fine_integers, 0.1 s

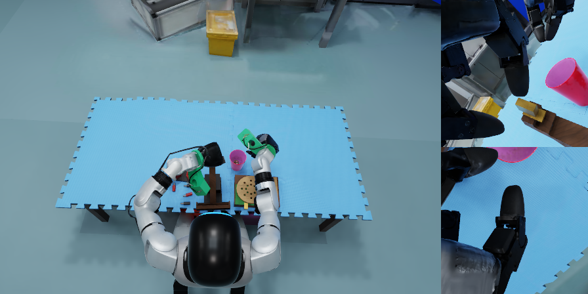R 452 -137 146, 13 53 -84, 94 -32 -6, 25, tips 6 70 125, 3 104 119, -42 46 51. L 364 30 184, 37 19 -91, -17 98 13, 30, tips -5 -70 128, -7 -107 124, -46 -48 60. Camera -132 -2 1105, 52 -1 -85, 1 -100 2
45166,-13712,14602,-22099,-15513,-6014,2544,625,6986,12519,291,10423,11874,-4222,4605,5086,36440,3049,18431,-1952,27324,2319,2959,-526,-7026,12822,-679,-10728,12381,-4616,-4796,5997

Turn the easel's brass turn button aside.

45167,-13715,14601,-22105,-15507,-6009,3150,636,7033,12508,293,10418,11872,-4222,4605,5085,36910,1904,18548,-1571,27030,2427,2649,-539,-6954,12838,-699,-10805,12398,-4615,-4796,5996
